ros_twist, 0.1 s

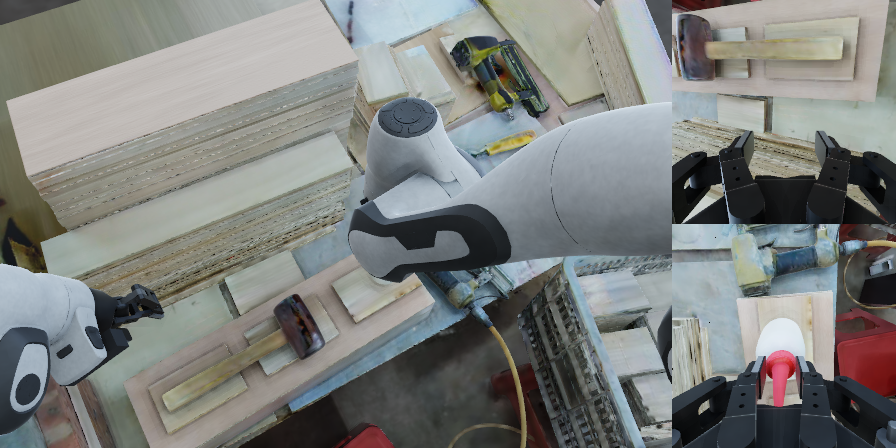R 531 -143 258, 0 0 -100, -98 -20 0, 26. L 493 269 269, 14 -31 -94, -24 91 -34, 55. Camera 156 48 1097, 45 -13 -88, -27 -96 0

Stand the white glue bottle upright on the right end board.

right_twist: {linear: {x: -0.032, y: 0.026, z: -0.014}, angular: {x: 0.00, y: 0.00, z: 0.00}}
right_gripper: {position: 0.000}
left_twist: {linear: {x: 0.000, y: 0.000, z: 0.000}, angular: {x: 0.00, y: 0.00, z: 0.00}}
left_gripper: {position: 0.055}
